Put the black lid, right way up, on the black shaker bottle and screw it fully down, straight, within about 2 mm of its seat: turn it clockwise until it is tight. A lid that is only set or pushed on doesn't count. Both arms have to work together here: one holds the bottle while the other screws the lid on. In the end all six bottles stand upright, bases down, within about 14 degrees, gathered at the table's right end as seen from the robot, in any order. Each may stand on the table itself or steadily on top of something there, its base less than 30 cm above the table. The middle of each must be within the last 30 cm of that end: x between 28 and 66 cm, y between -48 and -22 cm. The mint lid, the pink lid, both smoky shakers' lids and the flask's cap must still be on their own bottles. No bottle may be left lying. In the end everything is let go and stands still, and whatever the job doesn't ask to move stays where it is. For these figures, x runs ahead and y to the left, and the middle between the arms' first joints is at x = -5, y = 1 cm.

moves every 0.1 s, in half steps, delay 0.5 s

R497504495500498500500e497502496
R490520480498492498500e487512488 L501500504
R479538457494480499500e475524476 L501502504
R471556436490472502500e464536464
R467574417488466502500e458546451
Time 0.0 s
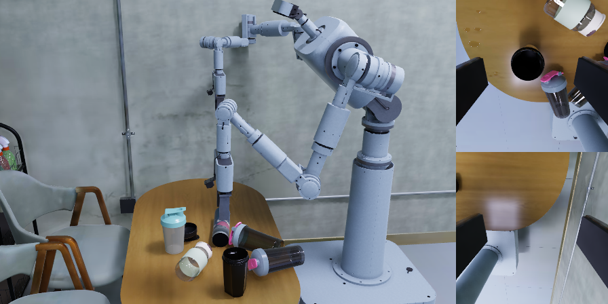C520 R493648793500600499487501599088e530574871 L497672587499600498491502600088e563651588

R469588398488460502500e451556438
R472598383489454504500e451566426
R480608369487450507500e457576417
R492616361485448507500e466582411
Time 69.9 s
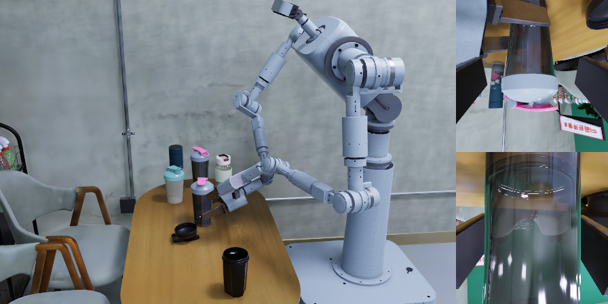C520 R474730701412535469533501406077e531642786 L489704689440561552435500424089e590660579

R499486496
hold
hold
hold
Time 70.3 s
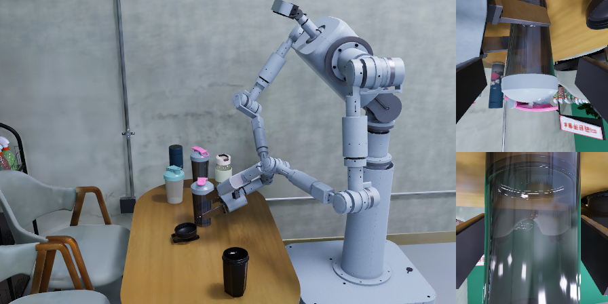C520 R474728701412535469533501406077e531641786 L489704689440561552435500424089e590660579

R491504536500508498490e501504516
R472512626499532496490e510512559
R459514720500554498490e520516600
R465506770500564500490e527512623
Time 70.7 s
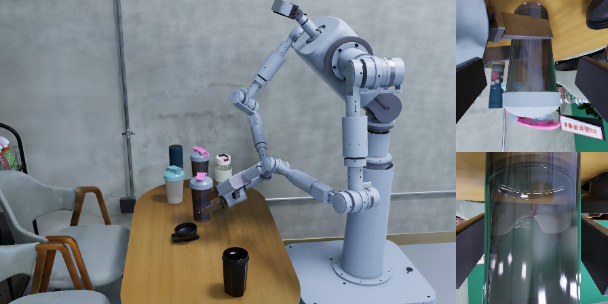C520 R473724701411535469533500406077e528639789 L489704689440561552435500424089e590660579

R475494760502560502490e528506617
R488492674502538502490e520500580
R497496568502514500490e509498533
R500500512
hold
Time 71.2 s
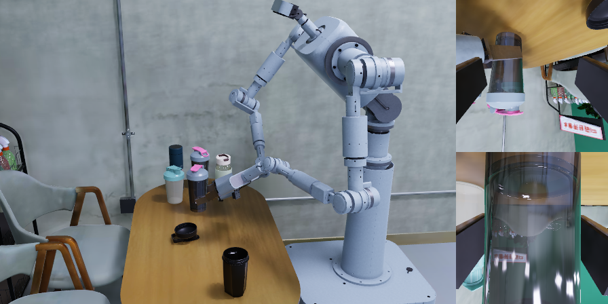C520 R467726734407535495505500400077e530641801 L489704689440561552435500424089e590660579

hold
hold
R500512498
R498524500
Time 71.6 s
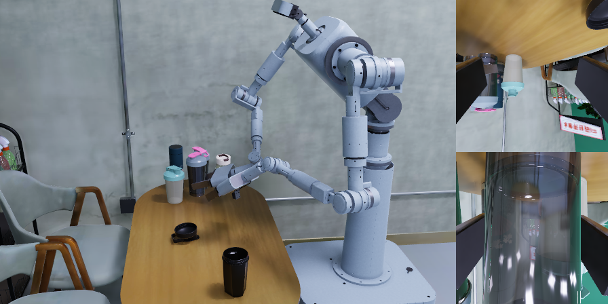C520 R465725764408535518481501402077e534642816 L489704689440561552435500424089e590660579

R500526500498500502490
R500522498
R502512498500500500514
R500502500500500500513
R500500500500500500508
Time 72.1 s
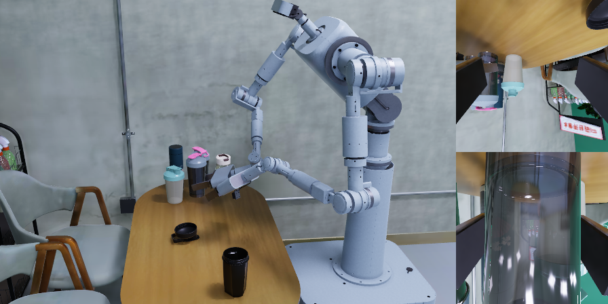C520 R465726763408535517482501402077e534642815 L489704689440561552435500424089e590660579

hold
hold
hold
R526472497
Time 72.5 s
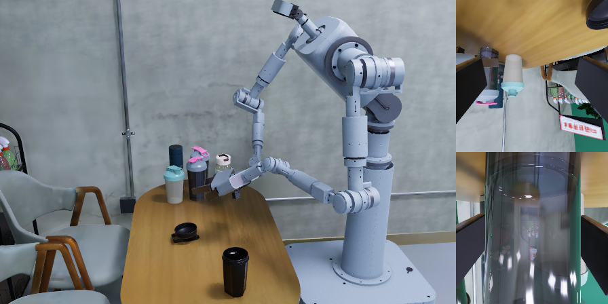C520 R465730763408534517482500402085e536644813 L489704689440561552435500424089e590660579

R553444491
R562438485
R560440486
R560440486
R561438488
R535466493
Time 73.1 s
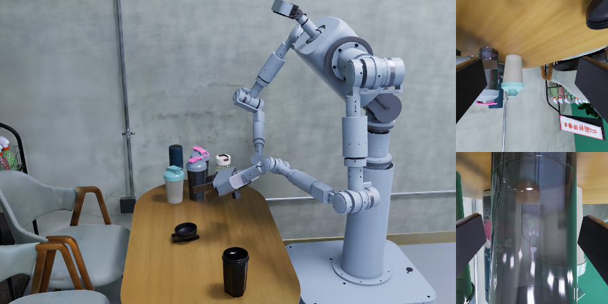C520 R469726763408534518481500402090e536644815 L489704689440561552435500424089e590660579

R509494496
hold
hold
L482512491495496497500e487500509
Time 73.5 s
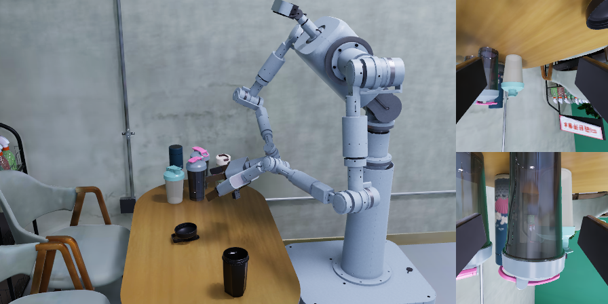C520 R483712760408534518481500402090e536643819 L489704689440561552435500424089e590660579

L440540467485486487500e460500537
L405560446478474472500e432498569
L402562440476468462500e414492589
L429546459479474457500e411482593
L460524482486482460500e421476583
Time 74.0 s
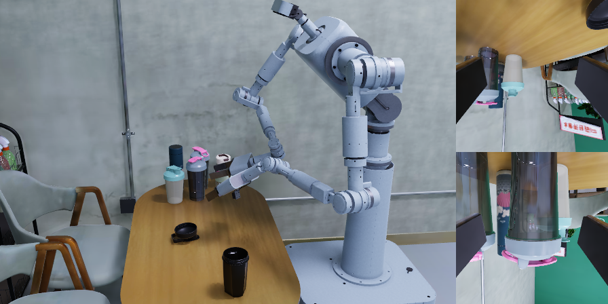C520 R485709759408534517482500402090e536643820 L489705689441562551435500424089e589659580

L482504500493490475500e450482555
L491496504498496492500e482492520
L496498503
hold
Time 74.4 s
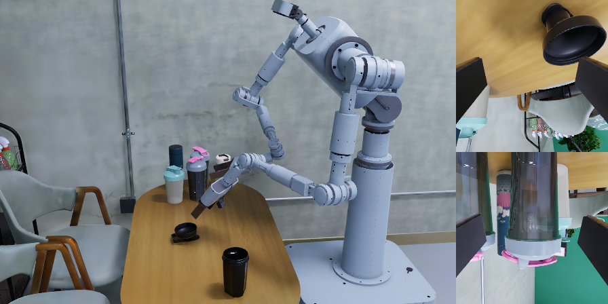C520 R485709759408534517482500402090e536643820 L473719677451583528450500413089e576659593

hold
hold
L494510499506500501460
L490522500515500501460
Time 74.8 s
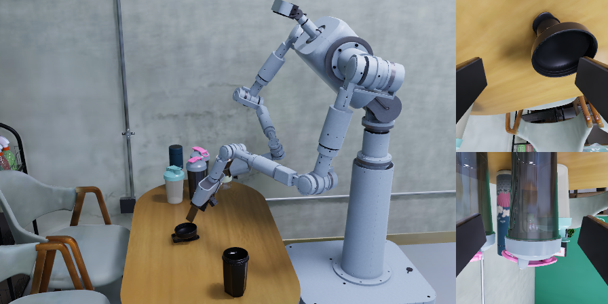C520 R485709759408534517482500402090e536643820 L469721676463590521456503410089e566656603

L493516497511500502460e488492460
L496518499502498500476e478486470
L492524502498500500490
L489524506
L491520508
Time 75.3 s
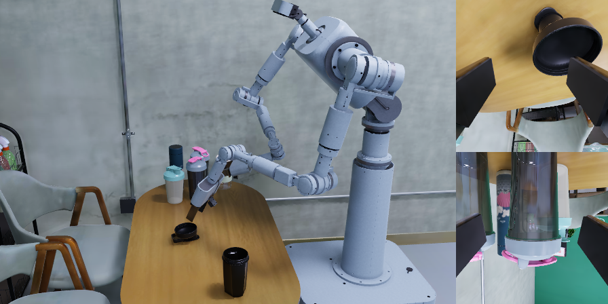C520 R485709759408534517482500402090e536643820 L468722677462589525456507410063e566655602

L491520506
L489522508e485492505
L489524508e483492506
L491520504
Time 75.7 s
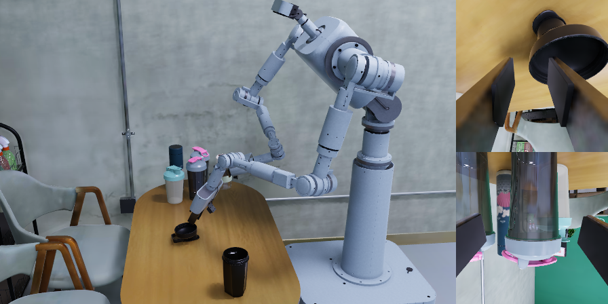C520 R485709759408534517482500402090e536643820 L467727676462588527457509410032e564654598

L496510503500500500469
L498502502500500500469
L500500500500500500487
hold
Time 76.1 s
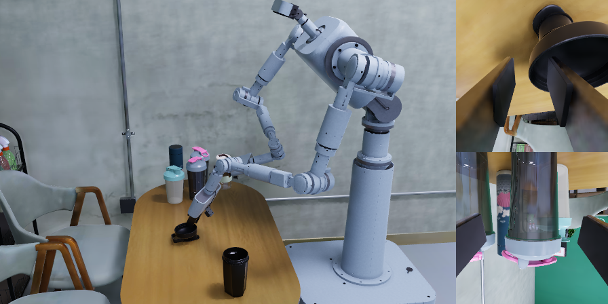C520 R485709759408534517482500402090e536643820 L465732678462588527457508410031e562653600

hold
hold
L500474500
L500450500
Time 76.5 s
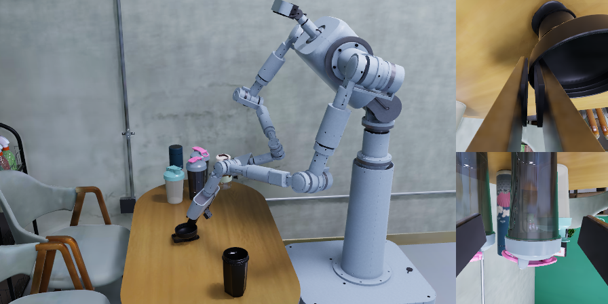C520 R485709759408534517482500402090e536643820 L464734678461588527457509410005e561653601

L498442502
L498442500
L498466500
L498492500
hold
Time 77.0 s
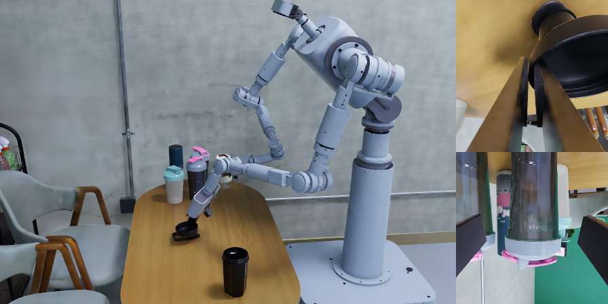C520 R485709759408534517482500402090e536643820 L464730678462589527457508410005e561653601

hold
hold
L500500502e500500500
L497500507506496501496e504502501
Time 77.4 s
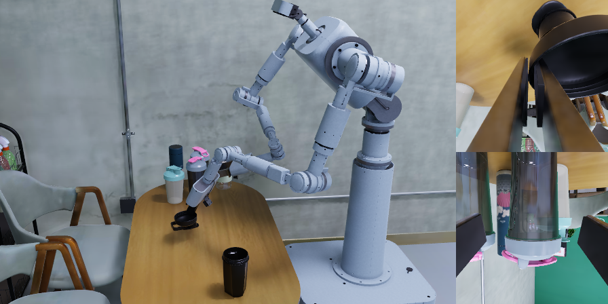C520 R485709759408534517482500402090e536643820 L464721679461588527457509410005e560652599

L493500516513492502496e513506504
L492500520517488503496e518510507
L489498525521484504496e524512505
L487496529527480505496e528516509
L484492532531478504496e535516509
L486492529533476504496e537518513
L485486527538472505496e543520512
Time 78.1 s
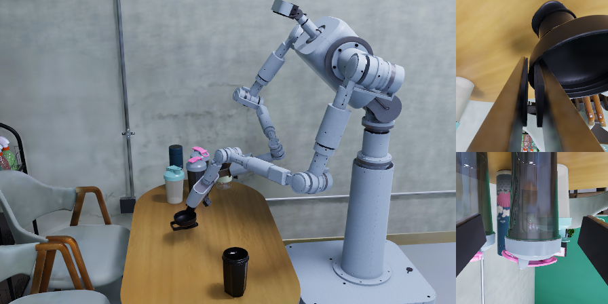C520 R485709759408534517482500402090e536643820 L463721681459586531460514409005e561653599

L486484523542472504496e549520513
L487480517546472503496e554520514
L489478508547470503496e556518513
L494474501548470505496e560518514
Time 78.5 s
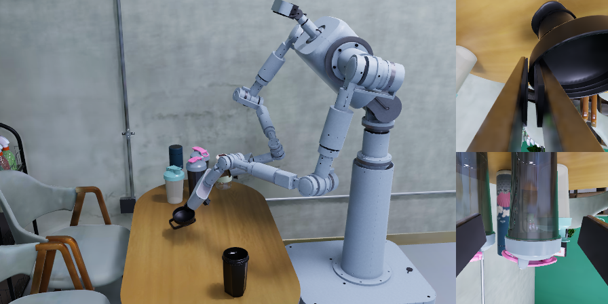C520 R485709759408534517482500402090e536643820 L459719687451576542474533409005e568656601

L501472494550472504496e564516516
L507470484552474504496e565514518
L511468475552474504496e567512517
L520468469552476504496e567508517
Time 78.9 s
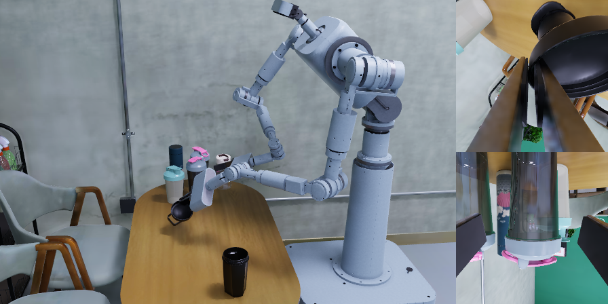C520 R485709759408534517482500402090e536643820 L455714692437557552491562422005e579660604

L529466463552478506496e569506517
L538468456552480506496e569504519
L548468454548486507496e569500519
L553470451548488507496e567498519
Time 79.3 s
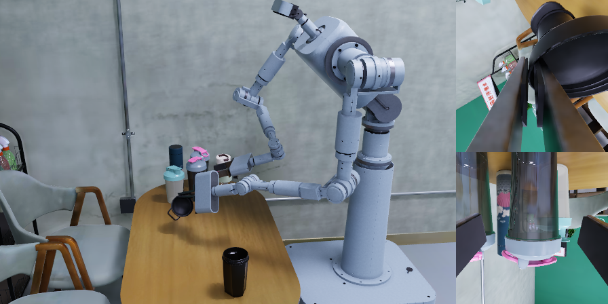C520 R485709759408534517482500402090e536643820 L454706690423532556502587452005e592663607

L559470449544490507496e565496518
L567470450542492508496e564494516
L572472451540494508496e560492516
L574474454538498509496e556490517
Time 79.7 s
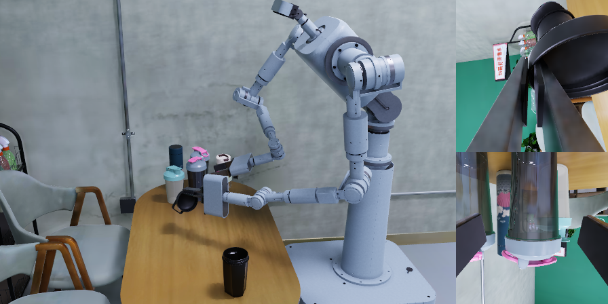C520 R485709759408534517482500402090e536643820 L461697681414506551501600491005e607665611

L575474458535500509496e552488516
L574476461530500508496e549488513
L571480465526502507496e545488511
L567482470524502507496e541488512
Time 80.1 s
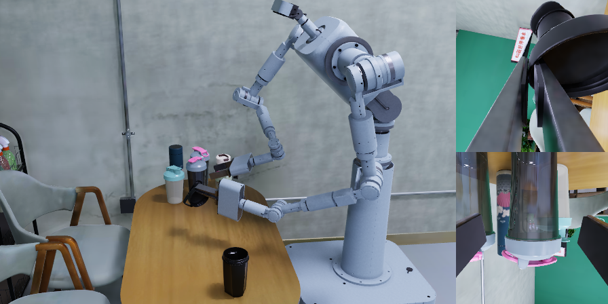C520 R485709759408534517482500402090e536643820 L476688669411480542493595530005e622663615

L560484476522502506496e535488511
L551486480517504505496e530490508
L542488483513504504496e524492505
L529492490509502502496e517494505
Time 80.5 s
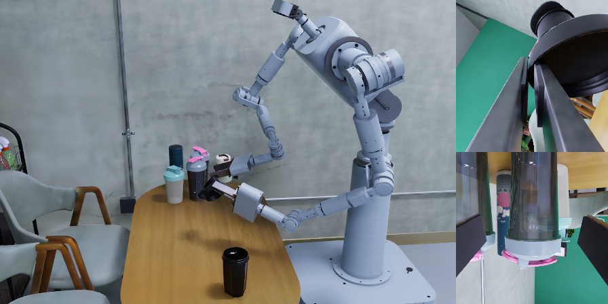C520 R485709759408534517482500402090e536643820 L490682661413466536487586550005e631661617

L515496495e509496502
L506500499e502498502
hold
hold
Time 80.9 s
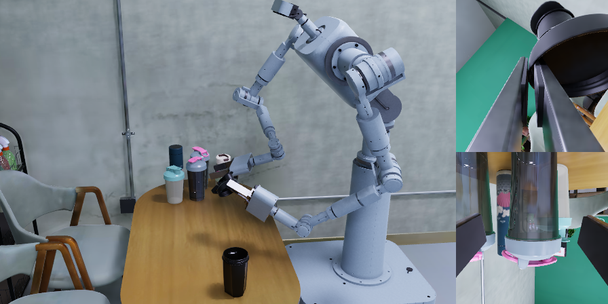C520 R485709759408534517482500402090e536643820 L503678656416457533485577562005e638659619

hold
hold
R498500500500502498500e500500498
R495504503501508494500e499500494
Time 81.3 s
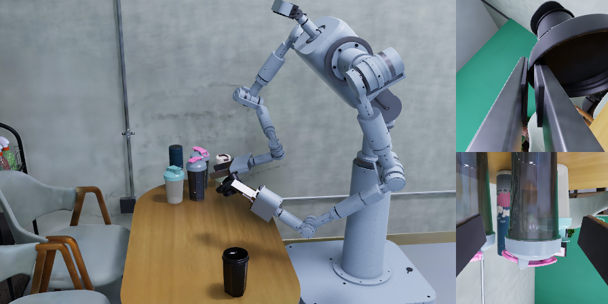C520 R485709759408534517482500402090e536643819 L506678655416455532485575564005e640658620

R491508506502514489500e497502486
R489510506501520484500e494502481
R493514504499526476500e493502477
R498516498496528470500e493502473
R504514489495530464500e492500469
R510512478492530459500e489500464
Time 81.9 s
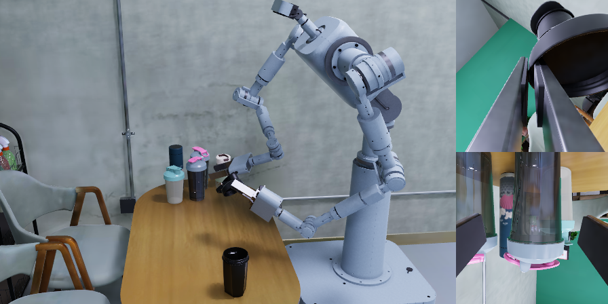C520 R485710760410537521478501403090e536643819 L506678655416455532485575564005e640658620

R521508461485528454500e488498462
R529500443482524451500e488498460
R534488426478520449500e487496458
R539474409469516447500e485494458
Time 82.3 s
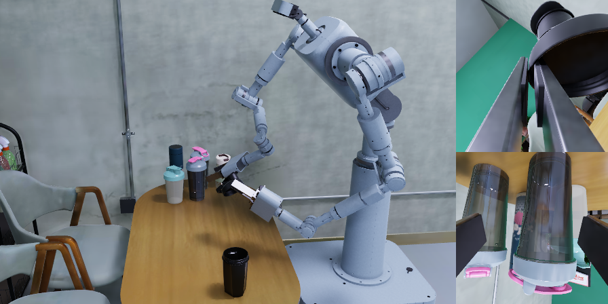C520 R484714761425555537460507409090e535643813 L506678655416455532485575564005e640658620

R539458398465510448500e486492460
R537442391462506451500e486492460
R531426388460502455500e486490460
R525414393459498459500e486490462
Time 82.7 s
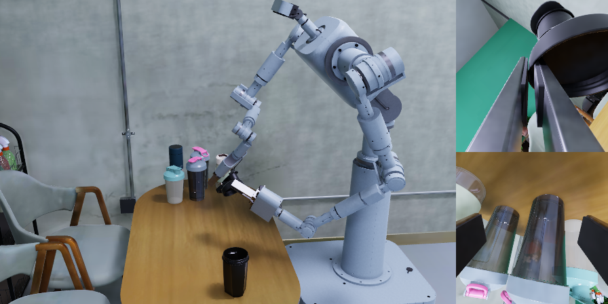C520 R490715752458581541447515416090e532643805 L506678655416455532485575564005e640658620

R521406402458498466500e487490468
R515404413460496471500e489490474
R512412428463494477500e491492477
R507424444470496482500e492492481
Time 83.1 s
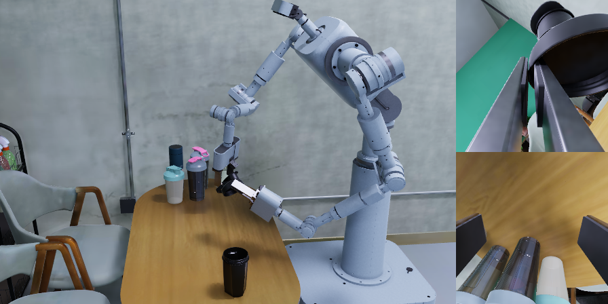C520 R498705730496598519448514416090e529641796 L506678655416455532485575564005e640658620

R503442463479496488500e493494485
R500466480487496495500e496496493
R498486492493500497500e500500498
R500496498
